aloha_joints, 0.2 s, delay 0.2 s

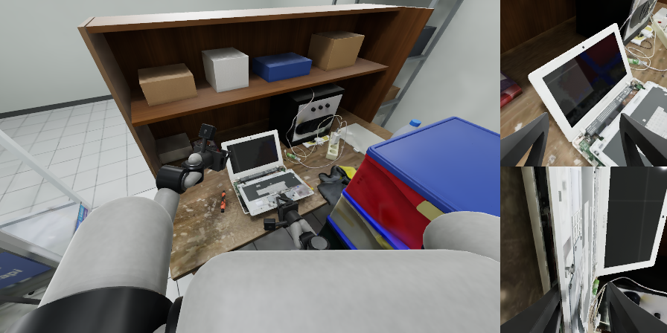R joints 27 24 -20 -107 -88 0 1, 468 -59 68, 88 36 -31, 29 11 95, 35. L joints 16 28 6 -139 20 47 -18, 553 164 274, 83 -41 -39, -43 -90 3, 58. Torso joints 720. Base. Camera 62 60 699, 70 0 -72, 0 -100 0
[0.276, 0.482, 0.099, -2.426, 0.342, 0.816, -0.311, 0.64, 0.476, 0.421, -0.348, -1.874, -1.537, -0.002, 0.015, 0.39, 0.720, 0.000, 0.000, 0.000]

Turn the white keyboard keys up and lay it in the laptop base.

[0.293, 0.522, 0.169, -2.506, 0.402, 0.900, -0.360, 0.68, 0.489, 0.416, -0.333, -1.892, -1.542, -0.015, 0.010, 0.39, 0.720, 0.000, 0.000, 0.000]
